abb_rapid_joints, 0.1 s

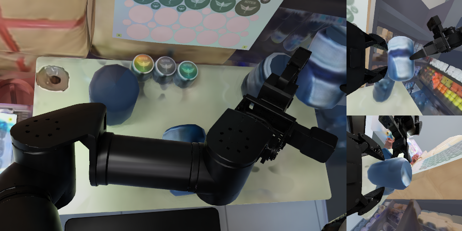R joints -73 -91 77 -106 -73 35 51, 415 -313 283, 25 74 -63, 75 -56 -35, 92. L joints -54 15 -89 -117 -16 58 1, 442 -235 272, 66 -71 -25, -41 -7 -91, 58. Camera 153 201 844, 29 -24 -93, -8 -97 23
T_ROB_R: MoveAbsJ [-72.6,-90.8,76.5,-105.8,-73.3,34.6,51.0], vmax, fine, tool0;
T_ROB_R: g_MoveTo 92.4;
T_ROB_L: MoveAbsJ [-53.7,14.6,-89.5,-116.7,-15.6,57.9,0.9], vmax, fine, tool0;
T_ROB_L: g_MoveTo 58.5;

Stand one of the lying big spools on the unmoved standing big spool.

T_ROB_R: MoveAbsJ [-70.2,-90.5,79.2,-106.2,-70.4,17.5,49.4], vmax, fine, tool0;
T_ROB_L: MoveAbsJ [-55.1,13.3,-94.6,-112.5,-22.8,56.0,8.1], vmax, fine, tool0;
T_ROB_L: g_MoveTo 57.8;
